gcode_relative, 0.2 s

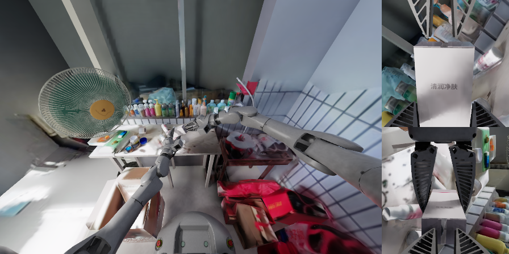R 657 52 193, 38 73 -56, 19 53 82, 21. L 674 134 132, 98 -14 -12, -18 -54 -82, 65. Base. Camera 54 25 678, 78 0 -62, 0 -100 0

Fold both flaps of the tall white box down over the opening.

T1 G91 G1 X-0.6 Y1.9 Z-1.0 A0.1 B0.1 C0.1 S21.5
T2 G91 G1 X0.0 Y0.0 Z0.0 A0.0 B0.0 C0.0 S62.7
